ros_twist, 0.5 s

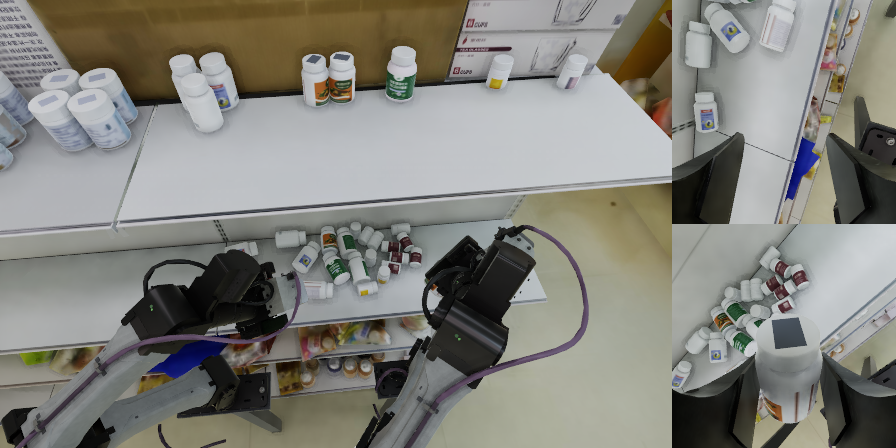R 122 -260 316, 77 -29 -57, -57 -72 -40, 46. L 125 101 238, 40 -49 -77, -92 -22 -34, 68. Camera -162 -29 911, 57 -4 -82, -8 -100 -1

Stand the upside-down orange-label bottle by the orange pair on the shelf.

right_twist: {linear: {x: -0.027, y: 0.043, z: 0.111}, angular: {x: -0.13, y: -0.25, z: 0.17}}
right_gripper: {position: 0.002}
left_twist: {linear: {x: 0.051, y: -0.061, z: -0.077}, angular: {x: 0.29, y: 0.17, z: -0.14}}
left_gripper: {position: 0.069}
